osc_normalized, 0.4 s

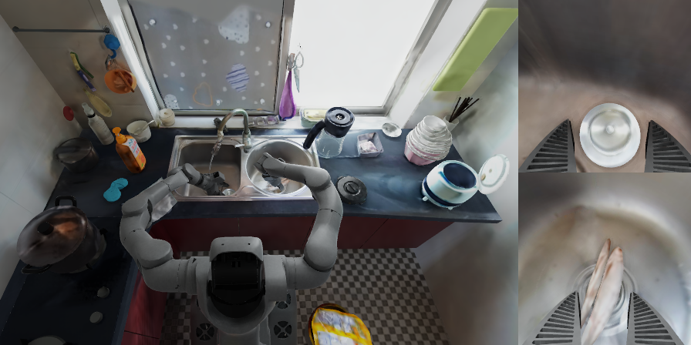R 622 -184 34, 24 -25 -94, -71 -70 0, 71. L 580 86 8, 13 -56 -82, -97 -23 0, 104. Camera -195 -36 1329, 57 -3 -82, -2 -100 2

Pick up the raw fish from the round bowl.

[0.010, -0.014, -0.040, -0.006, 0.007, -0.015, -0.18, 0.000, 0.000, 0.000, 0.000, 0.000, 0.000, -0.77]
